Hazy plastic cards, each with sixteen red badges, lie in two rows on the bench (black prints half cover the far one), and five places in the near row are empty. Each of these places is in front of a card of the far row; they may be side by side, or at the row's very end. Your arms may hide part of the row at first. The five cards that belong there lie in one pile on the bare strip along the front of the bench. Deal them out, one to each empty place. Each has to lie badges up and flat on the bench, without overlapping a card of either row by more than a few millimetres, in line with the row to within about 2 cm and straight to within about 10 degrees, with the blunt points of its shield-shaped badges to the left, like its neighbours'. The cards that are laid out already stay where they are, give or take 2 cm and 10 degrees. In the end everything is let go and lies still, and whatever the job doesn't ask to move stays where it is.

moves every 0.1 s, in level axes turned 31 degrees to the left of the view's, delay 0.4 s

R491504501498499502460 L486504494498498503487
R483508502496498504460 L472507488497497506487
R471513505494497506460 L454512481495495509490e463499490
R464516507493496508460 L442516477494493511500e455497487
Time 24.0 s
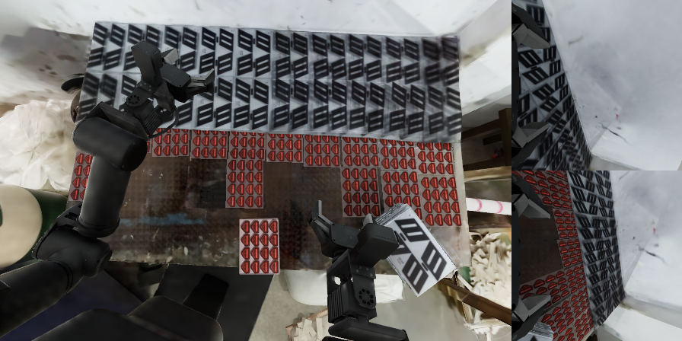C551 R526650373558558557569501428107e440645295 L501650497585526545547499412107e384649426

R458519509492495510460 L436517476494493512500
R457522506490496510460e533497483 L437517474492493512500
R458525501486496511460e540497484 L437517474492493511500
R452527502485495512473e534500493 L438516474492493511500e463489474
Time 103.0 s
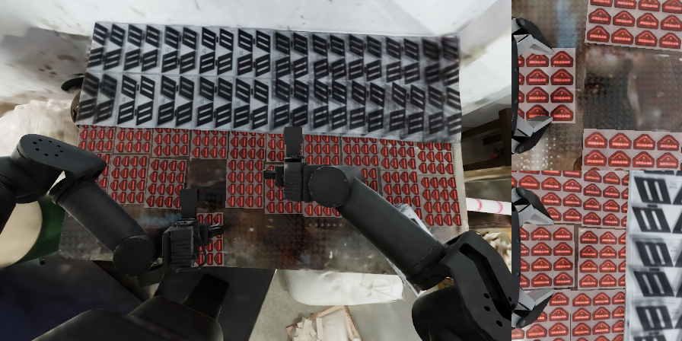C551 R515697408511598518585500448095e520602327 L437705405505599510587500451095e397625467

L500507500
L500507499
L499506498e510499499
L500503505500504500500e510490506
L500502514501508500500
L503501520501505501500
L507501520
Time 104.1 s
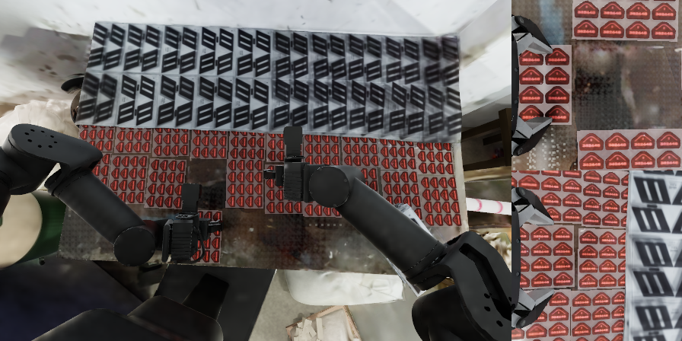C551 R515697408511598518585500448095e520602327 L439707409506599509583500445097e399620470

L511501520
L510501519
L510501519
L510501519
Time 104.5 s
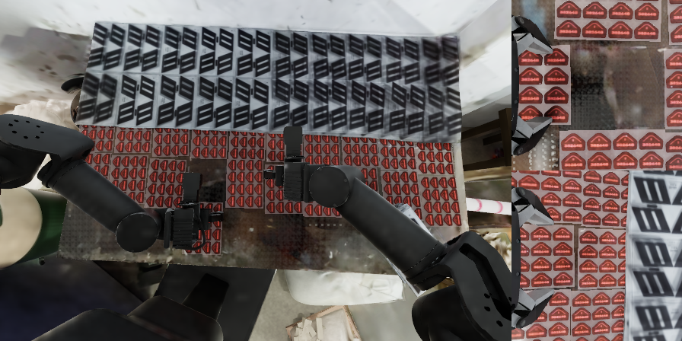C551 R515697408511598518585500448095e520602327 L443707415506599509584500445096e399616473

L509501519
L509501519
L510501518
L510501518
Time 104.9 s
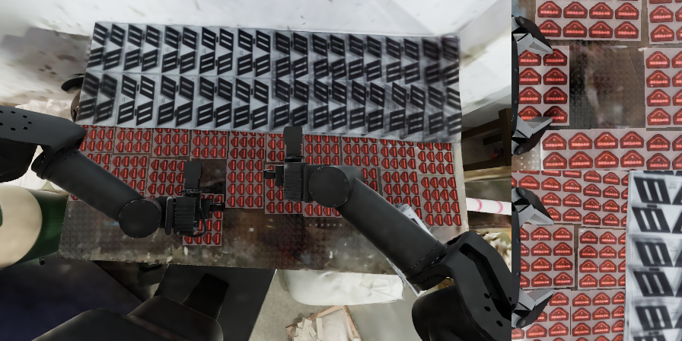C551 R515697408511598518585500448095e520602327 L447707421506599509583500445096e400612475

L510502519
L509502519
L509501519
L509501519
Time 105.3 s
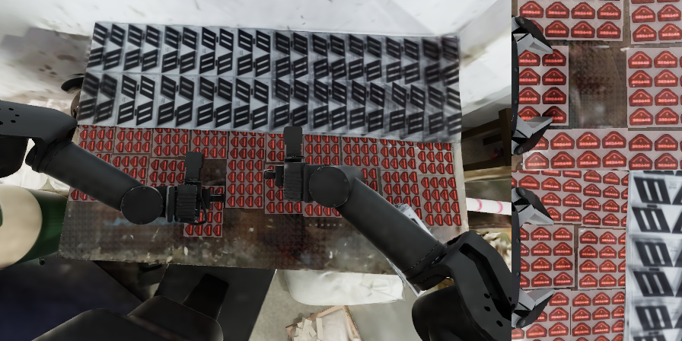C551 R515697408511598518585500448095e520602327 L451707427506599509583500445096e399609477

L509501519
L509502519
L509502518
L509501518
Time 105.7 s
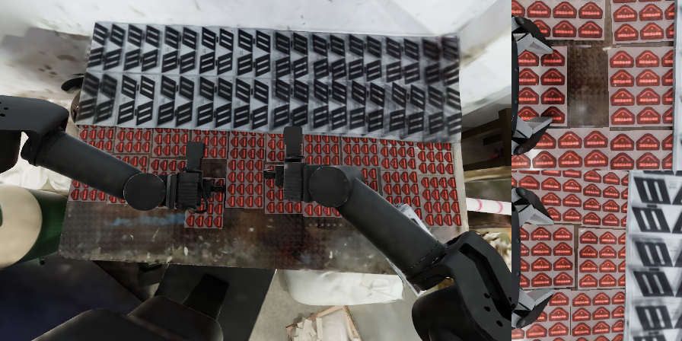C551 R515697408511598518585500448095e520602327 L455707433506599509583500445096e400607478

L508501518
L508502518
L505502513
L503502509
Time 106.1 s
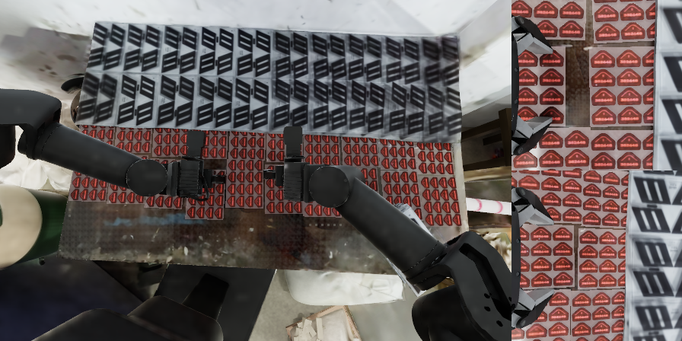C551 R515697408511598518585500448095e520602327 L459707439506599509583500445096e400605479

L501499504
L502495503500500500500
L501490501
L501485500
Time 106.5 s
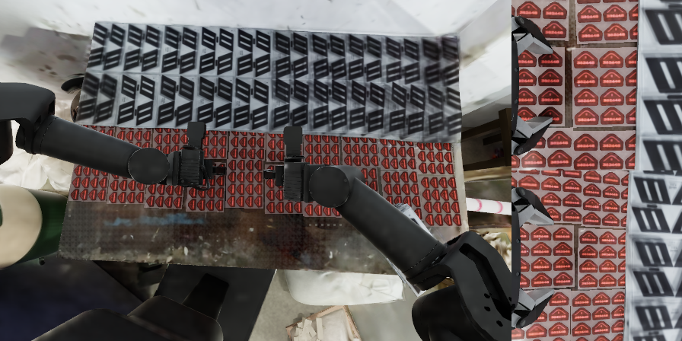C551 R515697408511598518585500448095e520602327 L462707444506599510584500445096e401603479

L501478500
L501473500
L502482500
L502493500
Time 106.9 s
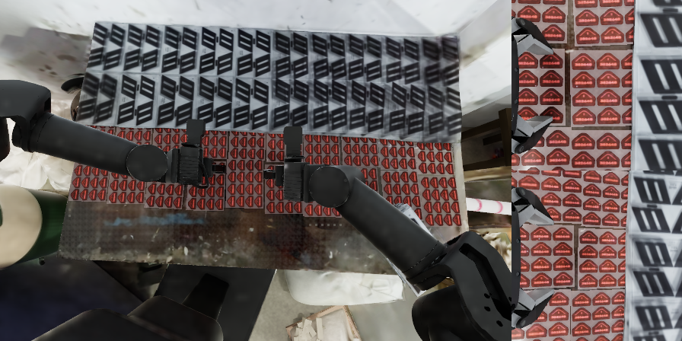C551 R515697408511598518585500448095e520602327 L462705445506599510584500445095e400602480

hold
hold
R498485497500500500512 L497484496500501500512
R496470494500500500512 L495469494500501500512
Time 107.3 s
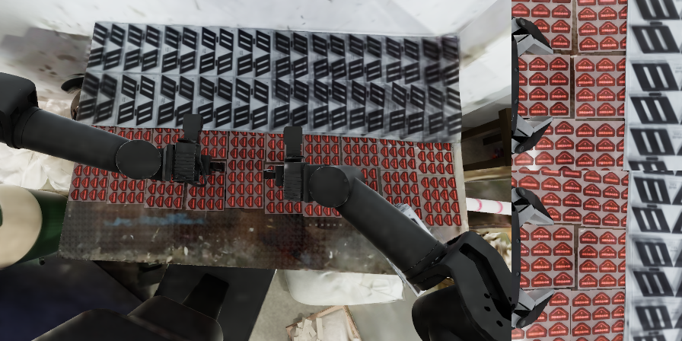C551 R515697408511598518585500448095e520602327 L463697445506599510584500445095e398598482

R492461488501499500509 L493460487500500499509
R487460482 L489459481
R488472482 L489471481
R492483488 L493482486
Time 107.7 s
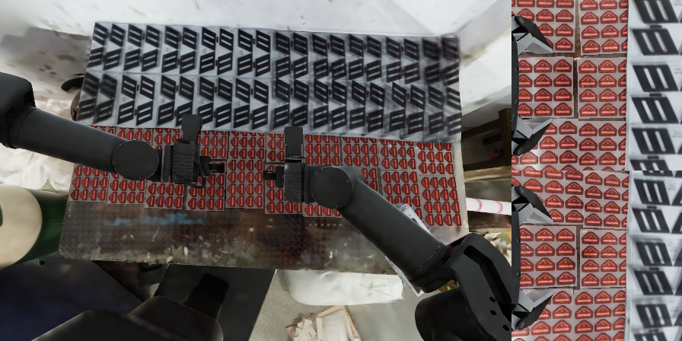C551 R514693407511598517585500447100e521601325 L461694444505599509583501444100e397597482

R496493494 L497492494
R499498499 L500497498e503496501
Le503496501
hold
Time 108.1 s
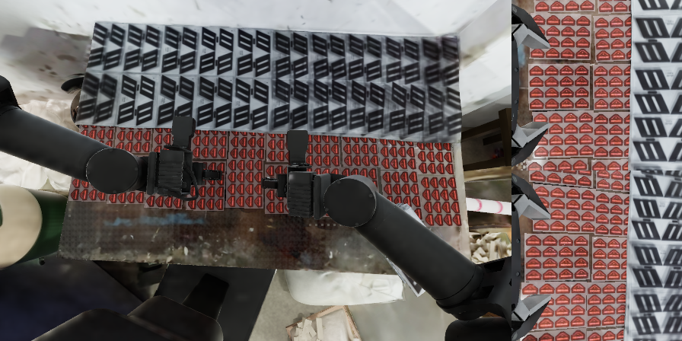C551 R510680401511598518585500448106e523596317 L457681437506599510583500445107e394593484

hold
hold
hold
hold
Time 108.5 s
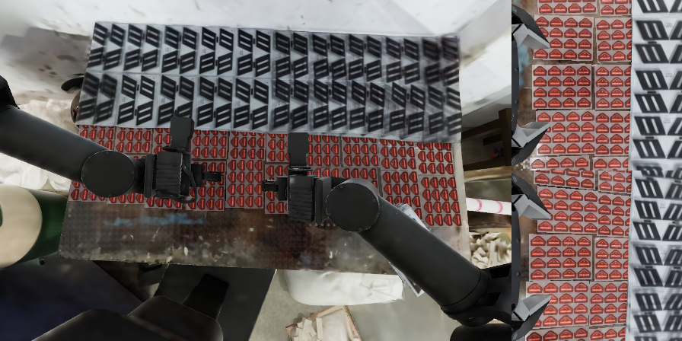C551 R509679400511598518585500448106e523595315 L457679437506599510583500445107e394592484

hold
hold
hold
hold
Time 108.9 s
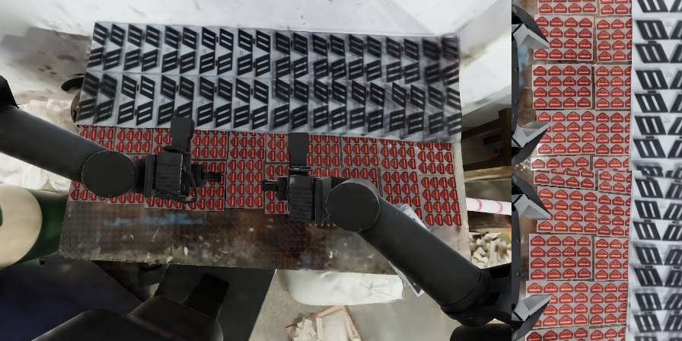C551 R509679400511598518585500448106e523595315 L457679437506599510583500445107e394592484

hold
hold
hold
hold
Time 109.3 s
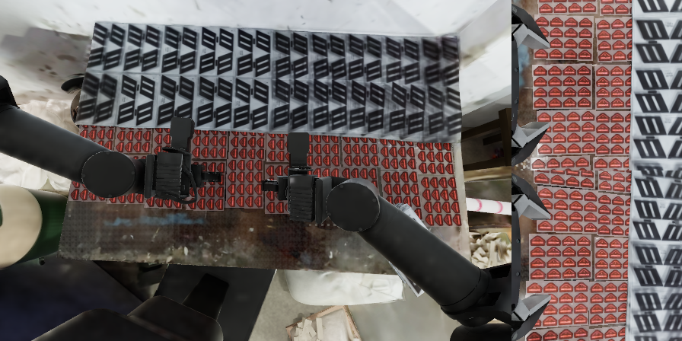C551 R509679400511598518585500448106e523595315 L457679437506599510583500445107e395592484

hold
hold
hold
hold
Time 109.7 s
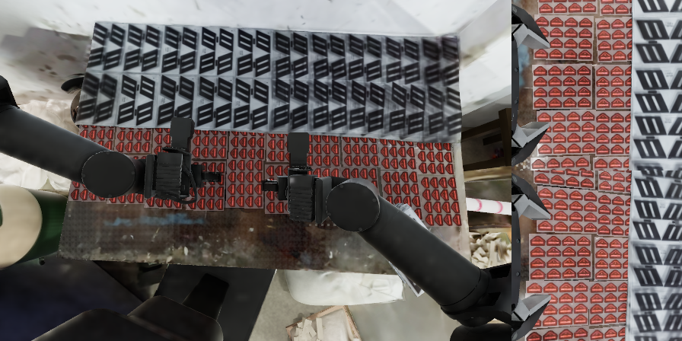C551 R509679400511598518585500448106e523595315 L457679437506599510583500445107e395592484

done
